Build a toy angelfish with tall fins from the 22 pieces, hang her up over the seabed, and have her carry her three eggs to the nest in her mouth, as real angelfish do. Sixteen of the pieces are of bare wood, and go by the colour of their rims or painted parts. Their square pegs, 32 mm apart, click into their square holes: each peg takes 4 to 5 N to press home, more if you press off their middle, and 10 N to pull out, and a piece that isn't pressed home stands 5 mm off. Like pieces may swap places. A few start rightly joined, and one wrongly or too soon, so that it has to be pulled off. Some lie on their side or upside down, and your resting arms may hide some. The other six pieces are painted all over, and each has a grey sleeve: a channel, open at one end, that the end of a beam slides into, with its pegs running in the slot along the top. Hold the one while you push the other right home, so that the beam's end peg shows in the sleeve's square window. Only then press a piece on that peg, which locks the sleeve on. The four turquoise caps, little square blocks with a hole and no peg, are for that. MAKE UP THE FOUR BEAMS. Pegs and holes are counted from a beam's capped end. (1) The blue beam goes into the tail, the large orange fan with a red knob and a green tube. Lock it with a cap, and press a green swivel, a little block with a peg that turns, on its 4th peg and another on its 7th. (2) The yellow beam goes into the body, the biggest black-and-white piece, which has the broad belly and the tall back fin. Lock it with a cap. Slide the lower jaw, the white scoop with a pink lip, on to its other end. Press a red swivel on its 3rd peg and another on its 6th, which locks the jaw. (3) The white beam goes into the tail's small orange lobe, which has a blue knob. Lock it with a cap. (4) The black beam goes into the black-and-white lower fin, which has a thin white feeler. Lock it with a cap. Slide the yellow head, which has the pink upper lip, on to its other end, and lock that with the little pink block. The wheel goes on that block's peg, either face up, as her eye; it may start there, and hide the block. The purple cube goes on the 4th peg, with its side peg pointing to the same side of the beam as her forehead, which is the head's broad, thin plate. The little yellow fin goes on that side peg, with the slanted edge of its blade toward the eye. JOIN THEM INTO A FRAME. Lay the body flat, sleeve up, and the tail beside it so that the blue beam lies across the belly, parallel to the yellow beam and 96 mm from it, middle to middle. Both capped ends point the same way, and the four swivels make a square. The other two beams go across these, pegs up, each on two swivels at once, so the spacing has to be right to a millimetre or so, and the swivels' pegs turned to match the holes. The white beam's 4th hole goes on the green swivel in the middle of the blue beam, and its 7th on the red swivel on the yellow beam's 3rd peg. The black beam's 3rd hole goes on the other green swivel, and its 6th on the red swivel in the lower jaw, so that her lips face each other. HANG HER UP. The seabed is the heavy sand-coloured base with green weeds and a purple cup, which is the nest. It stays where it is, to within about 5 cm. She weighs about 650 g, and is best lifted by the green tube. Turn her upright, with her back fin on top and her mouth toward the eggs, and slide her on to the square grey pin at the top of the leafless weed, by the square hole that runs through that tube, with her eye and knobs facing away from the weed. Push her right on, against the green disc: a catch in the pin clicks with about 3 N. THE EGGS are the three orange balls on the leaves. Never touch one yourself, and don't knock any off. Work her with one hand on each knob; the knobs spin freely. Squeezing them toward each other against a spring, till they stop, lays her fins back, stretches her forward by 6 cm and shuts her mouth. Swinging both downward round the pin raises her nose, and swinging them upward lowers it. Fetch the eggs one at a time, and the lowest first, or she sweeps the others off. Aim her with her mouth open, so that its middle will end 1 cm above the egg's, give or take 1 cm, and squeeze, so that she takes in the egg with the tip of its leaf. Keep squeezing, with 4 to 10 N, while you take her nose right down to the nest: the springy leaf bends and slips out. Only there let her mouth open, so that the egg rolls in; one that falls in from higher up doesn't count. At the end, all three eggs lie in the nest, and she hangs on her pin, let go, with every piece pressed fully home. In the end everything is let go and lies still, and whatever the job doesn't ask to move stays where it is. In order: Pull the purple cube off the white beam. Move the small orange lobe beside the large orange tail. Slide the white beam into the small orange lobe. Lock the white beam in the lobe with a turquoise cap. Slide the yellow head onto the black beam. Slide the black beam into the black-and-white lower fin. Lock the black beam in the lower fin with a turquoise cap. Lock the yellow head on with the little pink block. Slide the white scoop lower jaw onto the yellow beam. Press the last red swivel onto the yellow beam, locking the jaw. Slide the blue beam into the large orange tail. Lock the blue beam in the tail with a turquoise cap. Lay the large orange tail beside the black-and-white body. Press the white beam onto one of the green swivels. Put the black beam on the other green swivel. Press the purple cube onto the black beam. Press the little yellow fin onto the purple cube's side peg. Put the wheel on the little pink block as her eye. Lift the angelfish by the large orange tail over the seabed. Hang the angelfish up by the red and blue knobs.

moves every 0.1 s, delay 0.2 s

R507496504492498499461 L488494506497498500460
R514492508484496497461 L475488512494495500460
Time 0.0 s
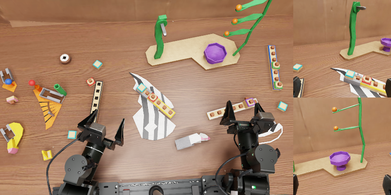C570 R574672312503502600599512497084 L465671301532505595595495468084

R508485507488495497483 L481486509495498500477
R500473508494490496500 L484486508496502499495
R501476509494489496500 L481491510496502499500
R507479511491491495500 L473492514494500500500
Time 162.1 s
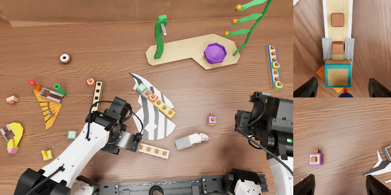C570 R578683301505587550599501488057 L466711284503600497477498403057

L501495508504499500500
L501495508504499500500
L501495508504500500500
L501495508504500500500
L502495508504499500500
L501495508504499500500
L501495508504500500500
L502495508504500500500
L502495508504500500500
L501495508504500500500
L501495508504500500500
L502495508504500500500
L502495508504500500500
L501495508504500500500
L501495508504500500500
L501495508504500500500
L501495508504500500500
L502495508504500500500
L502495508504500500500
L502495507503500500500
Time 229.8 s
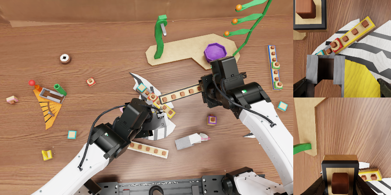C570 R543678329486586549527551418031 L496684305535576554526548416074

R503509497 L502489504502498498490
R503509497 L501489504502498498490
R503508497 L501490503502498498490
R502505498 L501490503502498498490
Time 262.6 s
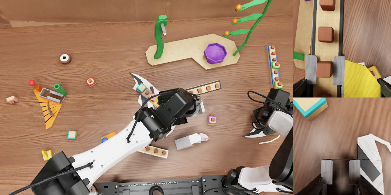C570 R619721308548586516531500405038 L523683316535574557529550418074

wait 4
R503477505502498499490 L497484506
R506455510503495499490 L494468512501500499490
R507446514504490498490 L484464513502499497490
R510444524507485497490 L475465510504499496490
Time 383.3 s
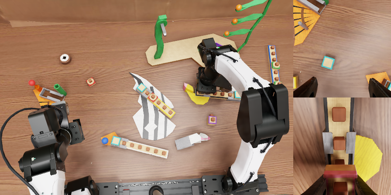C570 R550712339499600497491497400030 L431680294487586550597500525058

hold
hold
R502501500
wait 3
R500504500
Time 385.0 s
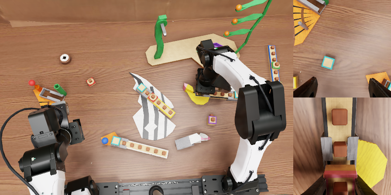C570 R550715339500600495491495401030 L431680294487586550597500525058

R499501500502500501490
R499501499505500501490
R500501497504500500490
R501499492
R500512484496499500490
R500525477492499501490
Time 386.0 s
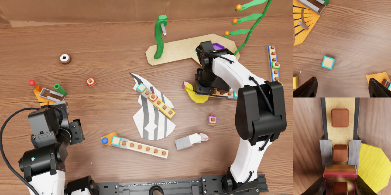C570 R550717340500600500490500400030 L431680294487586550597500525058

R499536467486499501490
R499535466486499501490
R500535467486499501490
R500527473489499501490
R501518479492499500490
R501509485495499500490
R502501491498499500490
R501501491
R501502491
R501502491
R501502491
R501502491
R501502491
R501502491
R501502491
R501502491
R501502493
R500502493
R500502494
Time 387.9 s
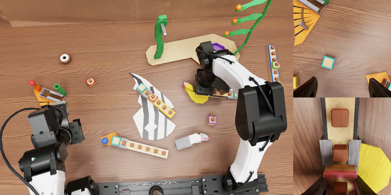C570 R550717340500600500490500400030 L431680294487586550597500525058

R500502494
R500502493
R500502494
R500502494
R500502494
R500502494
R500502494
R500502494498500501528
R500501495499500501528
R500501497499500500523
R501501502
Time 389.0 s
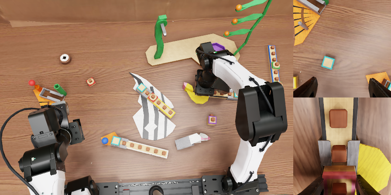C570 R550717338499600498491497400056 L431680294487586550597500525058

R501501503
R501501503
R501501503
R501501503
R501501503
R501501503
R501501503
R501500503
R501500503
R501501503
R501500503
R501500503
R501501503
R501501503
R501501503
R501500503
R500486505502499500500 L509496500500504499500
R500471508504497499500 L518492499501508499500
R499457513506496499500 L525488498502510498500
R498455516508497500500 L521487499503509498500
R497452518511492499500 L528490499504510497500
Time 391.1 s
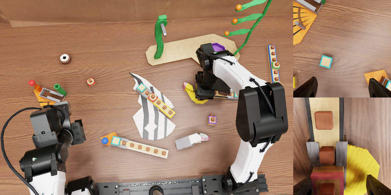C570 R551715336501600495492495400058 L435680293490586551598500519058

R498452513511488498500 L538493498503513497500
R498453511511485497500 L542495496503514497500
R499453510511483496500 L541498494502513497500
R500454507510482495500 L540501494502512497500
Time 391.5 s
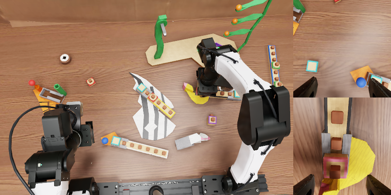C570 R551708338503600499501499400058 L447676294501583556600497502058

R500456506510482495500 L537503494501511498500
R502456505510482496500 L536505495501510498500
R503456503510481496500 L537506495501511499500
R503457501509482495500 L535507495501510499500
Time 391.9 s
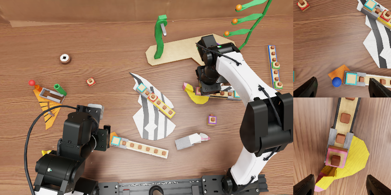C570 R551701337507600504518503402058 L462674292515580558598493483058

R504460497509481495500 L535508495501510500500
R505462494508481495500 L536510495501511501500
R507465491507482495500 L535510495500511501500
R510471485505482494500 L535511495500511501500
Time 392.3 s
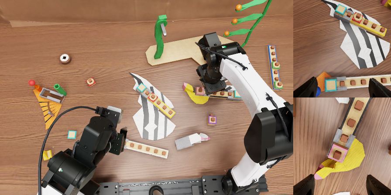C570 R552692336510599513536508407058 L476673291528576559594491466058

R511476481504481494500 L537510495501512501500
R512478480504482494500 L536510494501512502500
R513479480505481494500 L536510493501513502500
R515480480506481494500 L537509494502514501500
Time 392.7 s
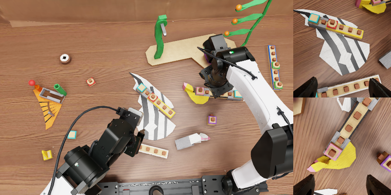C570 R555688331512598517552508415058 L490673290539574555587490451058

R515482482507482494500 L537507495502514501500
R516484482507482494500 L538506493503515502500
R517487482507482494500 L541505492503517501500
R518489482506483495500 L542501493504517500500
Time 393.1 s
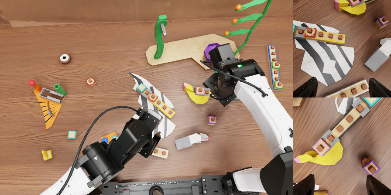C570 R559685323513596525570509429058 L505676290548572550578492438058

R517489482506482495500 L543498493504518499500
R517490481506482494500 L546497492504519499500
R515490481506482495500 L545498491503519499500
R515491481506482495500 L545503490503519499500
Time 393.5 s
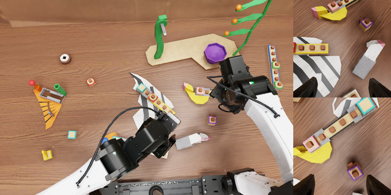C570 R565685317513594532581508442058 L518677289556569545567493426058

R514491481506481495500 L545507490504520499500
R512492482505481496500 L542510489503520499500
R511492482505480496500 L532522489503520499500
R510493481505479496500 L525531490504521499500
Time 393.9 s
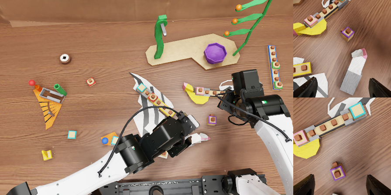C570 R570684311513592538589506455058 L530679289563567538555495417058

R508494482505480496500 L515539488503520501500
R507494483506480497500 L504549486501519504500
R507494485505480497500 L499544488500517503500
R505494486505481498500 L497538491500515503500
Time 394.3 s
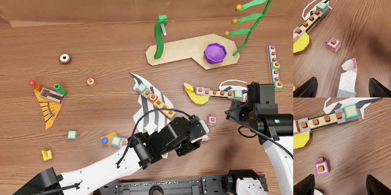C570 R577684304512589544596501472058 L538688288573562529538498408058

R501494489504483498500 L497532491500513503500
R497495493503487500500 L497528491500510503500
R495495497502491501500 L497525492499507502500
R494496498502495502500 L496523493498504502500
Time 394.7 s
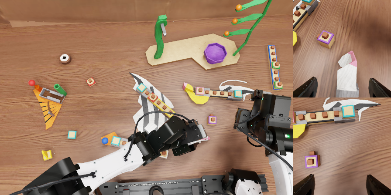C570 R579683301509587548599499485058 L538695287576561523529500404058

R495496498502497502500 L496519493498503503500
R496496498502498503500 L495518494498502503500
R496496498502499503500 L496518494498502503500
R496496498502499503500 L496521494498502503500
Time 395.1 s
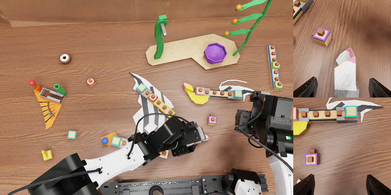C570 R579683301508587548599498488058 L538697287576561522528500404058

R496496498502499503500 L496522494498502503500
R496495499502499503500 L495519494498502503500
R496495499502500503500 L495515494498502503500
R496495499502500503500 L496512494498502503500
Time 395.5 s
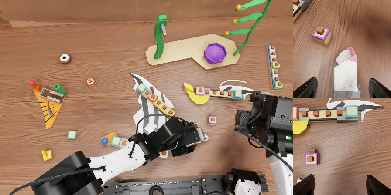C570 R579684301507587548599498488058 L538700287576561522528500404058

R496495499502500503500 L496512494498502503500
R496495499502500502500 L496511495498502502500
R496495499502500502500 L496512494498502502500
R497495498502500502500 L496512494498502503500
R497495498502500503500 L496512494498502503500
R497495498502500503500 L496512495498502503500
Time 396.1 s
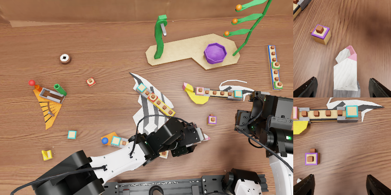C570 R579684301507587548599498488058 L538700287576561522528500404058

R497495499502500503500 L496512495498502503500
R496495499502500503500 L496512494498502503500
R496495499502500503500 L496512494498502503500
R496495499502500503500 L496512494498502503500
R496495499502500502500 L496512495498502503500
R496495499502500502500 L496512495498502503500
R497495499502500502500 L496510495498502502500
R498496498502500502500 L496509495498502502500
R497496498502500502500 L496509495498501502500
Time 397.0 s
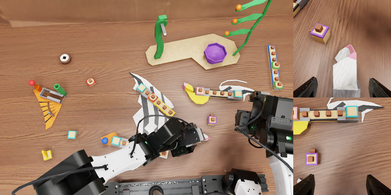C570 R579683301507587548599498488058 L538700287576562521527500404058

R497496499 L496508496
R497497499 L496508496
R497497499 L497508496
R497497499 L496508496
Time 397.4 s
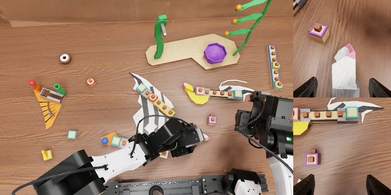C570 R579683301507587549599499488058 L538701286576562521527500404058

R497497499 L496508497
R497497499 L497508496
R497497499 L497508496
R497497499 L497508497
R498498499 L497508497
R499498499 L497508497
L497508496
